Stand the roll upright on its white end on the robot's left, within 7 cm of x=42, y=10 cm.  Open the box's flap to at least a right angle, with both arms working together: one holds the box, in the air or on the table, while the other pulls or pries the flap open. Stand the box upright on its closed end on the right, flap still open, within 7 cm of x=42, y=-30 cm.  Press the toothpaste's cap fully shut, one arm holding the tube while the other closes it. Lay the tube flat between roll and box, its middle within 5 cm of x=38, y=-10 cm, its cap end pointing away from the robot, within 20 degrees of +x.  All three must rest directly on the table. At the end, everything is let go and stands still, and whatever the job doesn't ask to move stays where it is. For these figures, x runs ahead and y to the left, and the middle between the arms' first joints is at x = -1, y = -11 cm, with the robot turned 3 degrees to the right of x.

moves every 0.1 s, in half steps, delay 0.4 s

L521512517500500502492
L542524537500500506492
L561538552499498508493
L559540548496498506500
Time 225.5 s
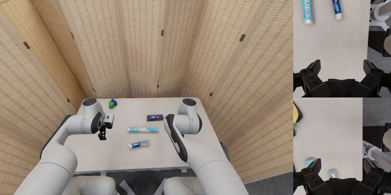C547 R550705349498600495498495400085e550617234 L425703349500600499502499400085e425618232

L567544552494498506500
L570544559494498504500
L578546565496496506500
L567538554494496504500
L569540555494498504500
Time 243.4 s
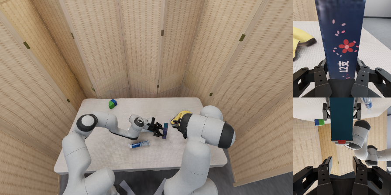C547 R549721381402505520480491403042e561625316 L536759380589539477479491403051e399671344

R500496500 L496496498
R500496500 L496496498
R500496498 L496496498
R484502501 L496504498
R468506504 L496512498
R453510507 L496516498
R450516505 L496520498
R452520503 L498520498
R464518500 L500518498
R472518498 L502514498
R476516496 L504514498
R476516498 L504512498
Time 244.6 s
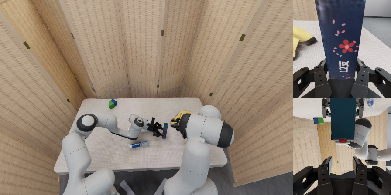C547 R545721383402503519481491402042e560625316 L535760380589539477479491403051e399671344

R474516498 L504512498
R470516498 L506512496
R472516496 L506512496
R478514495 L506510498
R484512495 L506508500
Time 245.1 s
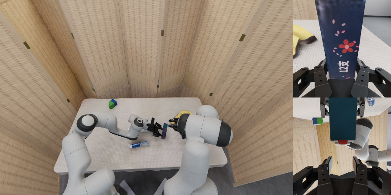C547 R541722383402503519481490402042e559625317 L534761380589540477479491403051e399672344

R488510495 L506504502
R490510495 L504502504
R490506493 L504502504
R492502495 L502502504
R496496496 L502502504
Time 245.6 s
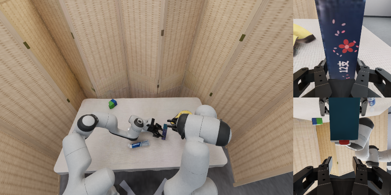C547 R538723384402503519481490402042e558625317 L535762379589540477478491403051e399672344

R500494500
R502496500
hold
hold
hold
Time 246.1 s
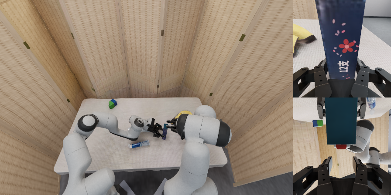C547 R537725383402505520480491403042e557625316 L535762380589539477479491403051e399673344

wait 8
R502510500498500502494
R502516500498500502494
R504524500498500502494
R504526502
R504522504
R504520504
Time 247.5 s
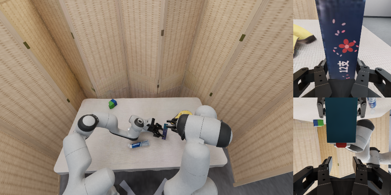C547 R537724383402505521479491403039e557624315 L535762380589539477479491403051e399673344

R504518506
R504516506
R504514506
R504514506
R503510508506498502500
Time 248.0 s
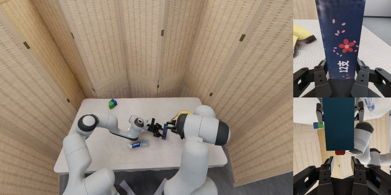C547 R537728382402506521479488403036e557626317 L535762380589539477479491403051e399673344

R501508508506498502500
R501506510506498502500
R501502510504498502500
R501502510504498502500
R501502510504498502500
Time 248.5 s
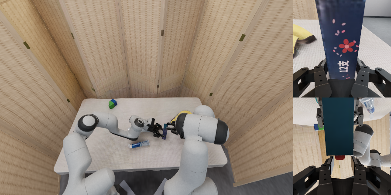C547 R538730382403507521478488403036e557627319 L535762380589539477478491403051e399673344

R501502510504498502500
R501502510
R500502506
hold
hold
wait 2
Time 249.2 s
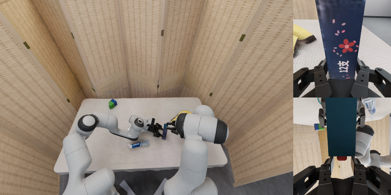C547 R538731383402506521478490403036e557627320 L535762380589539477478491403051e399673344

R500496500
R500496500
R500496500
hold
hold
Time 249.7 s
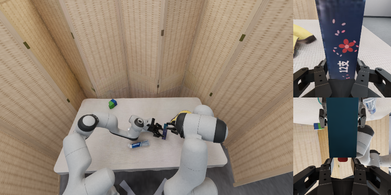C547 R538731383402505521479490403036e558628321 L535762380589539477478491403051e399673344

hold
R500496498500500500464
R500496498500500500464
R500496498500500500464
R500496498500500500479
R500496498500500500482
R500496498500500500482
R500496498500500500482
hold
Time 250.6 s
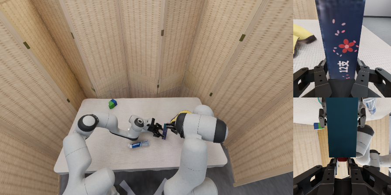C547 R538731383402505521479490403018e558628321 L535762380589539477479491403051e399673344

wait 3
R500496500499500492490
R498494500497498486490
R496492500494498474490
R496490500492496463490
R492488499489496453490 L498502496
R492486499487496447490 L498502496
R490486497488496445490 L498502496
R490486497488496443490 L498502496
R488488497488496445490 L498502496
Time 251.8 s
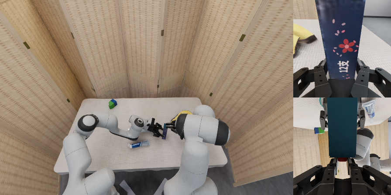C547 R537731384403515519479490403018e557624315 L535762380589539477479491403051e399673344

R488488497488496445490 L498502496
R488490497487496447490 L498502496
R488490497489496447490 L498502496
R488492499489496447490 L498502496
R486492499490496445490 L498502496
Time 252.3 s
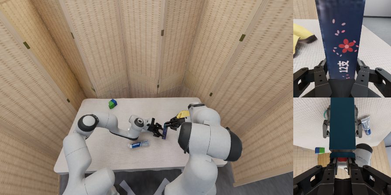C547 R536729384412546514480490403018e554615299 L535762380589539477479491403051e399673344

R486494499490496445490 L498502496
R486496499490496445490 L498502496
R486496499489496447490 L498502496
R486498499489496447490 L498502496
R486498499489496447490 L498502496
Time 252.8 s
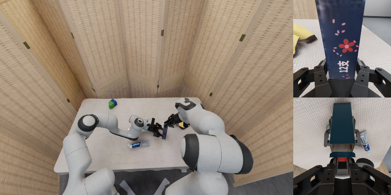C547 R534728385435576506480490403018e554611286 L535762380589539477479491403051e399673344

R484500499489496447490 L498502496
R484502501489496447490 L496502496
R484504501487496449490 L496502496
R482504503487496449490 L496502496
R482506505485494447490 L496504498
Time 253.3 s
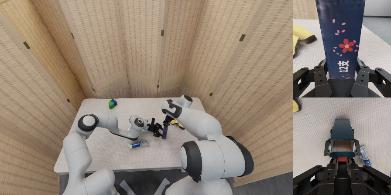C547 R531727385465594498479490403018e553610282 L536762380589539477479491403051e399673344

R482508507484494445490 L496504498
R482510507482494445490 L496504498
R482510507482494443490 L496504498
R482512507482494443490 L496504498
R484512507485494451490 L496504498
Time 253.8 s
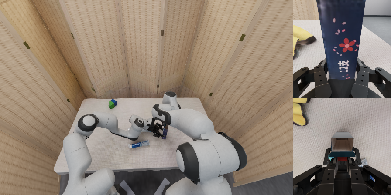C547 R530727384497600493478493403018e549611284 L536762380589539477478493403051e399673344

R486510507487494459490 L496504498
R488506507490496471516 L496504498
R488504507491498481516 L496504498
R486498507495498488516 L496504498
R483494509497498492509 L496504498
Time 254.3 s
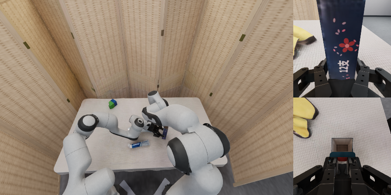C547 R528729385528595486478492403018e542613291 L536762380589539477478493403051e399673344

R481488513498498494500 L496504498
R479484513498498494500 L496504498
R475476512498498494500 L496504498
R469468514498500494500 L496504498
R473476510498500494500 L496504498
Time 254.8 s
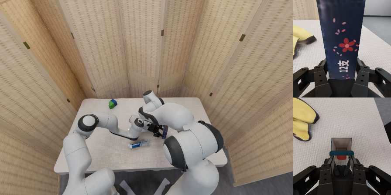C547 R527727385535592483478491403034e540614294 L536762380589539477478492403051e399673344

R480488507 L496504498
R486500503 L496504498
R490506501 L496504498
R490508501 L496504498
R490508501 L496504498
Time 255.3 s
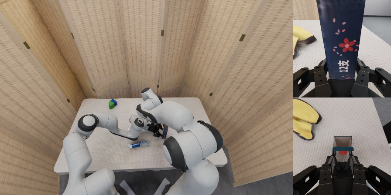C547 R524722387536592484479491403034e539614294 L536762380589539477478492403051e399673344

R490508503 L496504498
R492508505 L496504498
R496508506 L496504498
R500506506 L496504498
R502504504 L496504498
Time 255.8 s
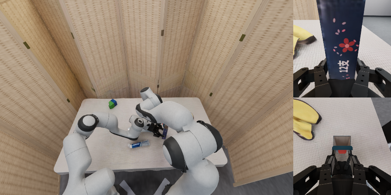C547 R523721386537592483478491403034e539614294 L536762380589539477478492403051e399673344

R502500502 L496504498
R504496502 L496504498
R504496500 L496504498
R504496500 L496504498
R504498498 L496504498
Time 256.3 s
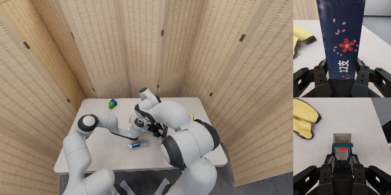C547 R522723387538591483478490403034e538615296 L536762380589539477478492403051e399673344

R504498498 L496504498
R504498498 L496504498
R504498498 L496504498
R502498498 L496504498
L496504498
L496504498
L496504498
R502492498 L496504498496498502527
R500486496 L496504498496498502527
R495484492500498504527 L496504498496498502527
R485484489501496508527 L498498496498500500519
R460496473503490520526 L484474503498500498507
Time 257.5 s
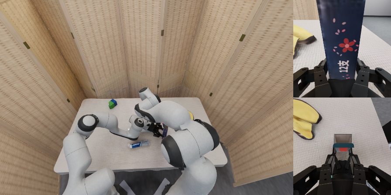C547 R522722387538591483478491403034e538615296 L536762380589539477478492403051e399673344

R437510456502484530514 L465454510
R435518452502484532500 L459452511
R430524443502484536500 L437446510500502500460
R424528441503482540500 L422444503502504504460
R431526447503484538500 L428448493502506506460
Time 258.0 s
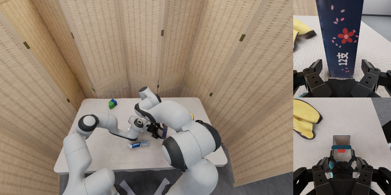C547 R521720387536592484479491403060e539614294 L533765380588541477479491403078e398673344

R433524448504484536500 L417450481505510514460
R433522448504484536500 L410454470509514523460
R429522447505484538500 L402454463510514531467
R446516460504486530500 L422460465508512527482
R447516458504486530500 L418462461508512529500
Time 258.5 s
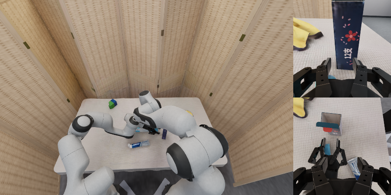C547 R510724380521597488489490401060e541612288 L525761385589540479481491402044e393670341

R443516458504486532500 L413466458508514531500
R435520456506486534500 L403466458510514535500
R448516463504488528500 L416472460506512528500
R446516460506488528500 L412470460508512531499
R444516460506488530500 L407472458508512533499
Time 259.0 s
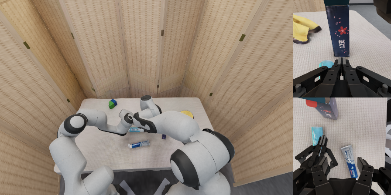C547 R499728372505599490499490400060e544611283 L510755385583552478477496403001e391654333

R437518456506486534500 L399472455510512537499
R452514463506490528500 L417476458506510530499
R456520465506490524500 L411478456506510532499
R458524469506490524500 L407480456508512535499
R452530467506490526500 L399478455509512539499e568406404
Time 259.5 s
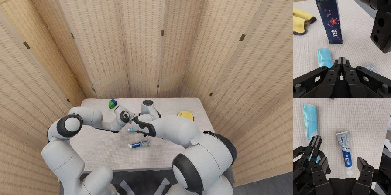C547 R489731366489599491508492401060e545610280 L496751383573565478472499404001e392640323

R464526474507492522500 L417484458506510532499e566422418
R469538480505494518500 L411484456508510535499
R475550484505496516500 L405486456510512537499
R475562488505496514500 L401484453510514537499
R480560495505496510500 L411490456506512532499
